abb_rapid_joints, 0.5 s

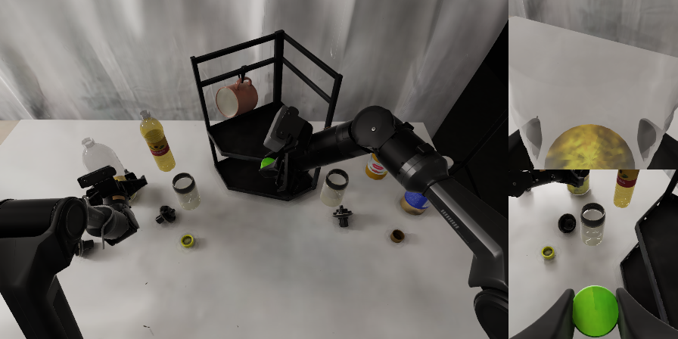R joints 27 98 -91 42 57 -66, 362 1 273, 24 70 -67, 96 -28 5, 31. L joints 3 118 -44 -31 -53 8, 452 431 85, 81 49 -32, 52 -85 0, 75. Camera 2 1 717, 62 5 -79, 5 -100 -3
T_ROB_R: MoveAbsJ [26.8,98.4,-90.7,42.1,56.5,-65.7], vmax, fine, tool0;
T_ROB_R: g_MoveTo 31.2;
T_ROB_L: MoveAbsJ [3.4,117.5,-43.7,-30.7,-52.7,8.3], vmax, fine, tool0;
T_ROB_L: g_MoveTo 74.8;

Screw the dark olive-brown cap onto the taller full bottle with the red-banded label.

T_ROB_R: g_MoveTo 27.8;
T_ROB_L: MoveAbsJ [4.1,103.1,-44.3,-29.0,-40.7,14.4], vmax, fine, tool0;
T_ROB_L: g_MoveTo 34.4;
